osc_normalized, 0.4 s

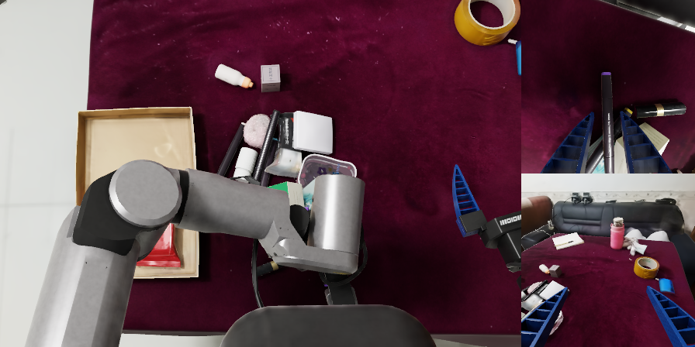R 343 -322 246, 94 24 -26, 25 -97 -1, 102. L 242 -86 50, -3 -1 -100, -29 96 0, 33. Camera 127 18 1151, 23 -1 -97, -2 -100 0

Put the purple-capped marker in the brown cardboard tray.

[0.000, 0.000, 0.000, 0.000, 0.000, 0.000, -1.00, -0.005, -0.003, -0.043, -0.066, 0.032, 0.003, 0.37]
